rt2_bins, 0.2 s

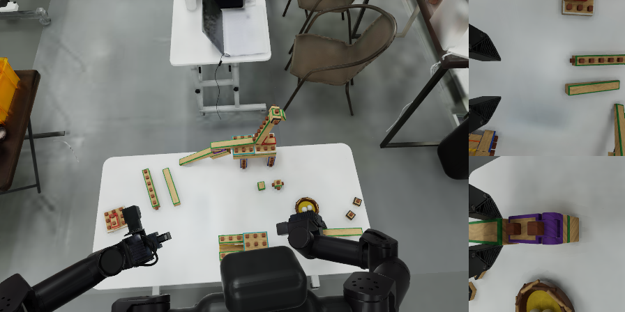R 323 -336 69, 0 -51 -86, 100 -1 1, 31. L 308 303 233, 32 -9 -94, 24 -95 18, 47. Camera 7 38 1464, 45 -2 -89, -7 -100 -1

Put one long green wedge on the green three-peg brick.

0 125 128 127 128 128 128 255 128 128 128 128 128 128 138
